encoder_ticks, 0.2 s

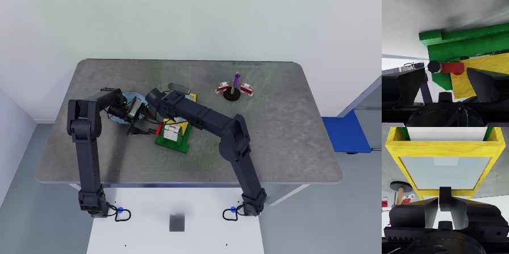R joints 49 126 111 -57 45 61, 408 -10 167, 66 -24 -71, 33 94 0, 16. L joints -4 128 91 -75 63 127, 349 124 87, -25 -87 -43, 93 -34 16, 69. Camera -166 -34 928, 52 -2 -85, -1 -100 2
2607,3486,3313,1402,2556,2737,16,1997,3505,3084,1195,2760,3491,69

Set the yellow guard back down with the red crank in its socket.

2604,3499,3301,1371,2505,2733,1,2008,3481,3074,1185,2719,3462,45
